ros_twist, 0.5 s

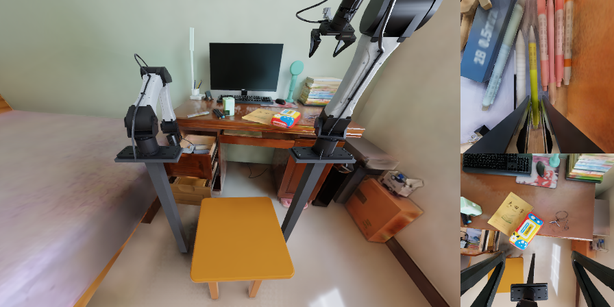R 279 -357 329, 51 -2 -86, 0 -100 2, 98. L 260 312 -242, -17 -20 -97, -97 18 13, 18. Camera -428 34 307, 83 -2 -56, -1 -100 2

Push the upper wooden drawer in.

right_twist: {linear: {x: -0.041, y: 0.088, z: -0.103}, angular: {x: 0.00, y: -0.15, z: 0.09}}
right_gripper: {position: 0.088}
left_twist: {linear: {x: 0.005, y: 0.000, z: 0.003}, angular: {x: 0.00, y: -0.01, z: -0.01}}
left_gripper: {position: 0.000}
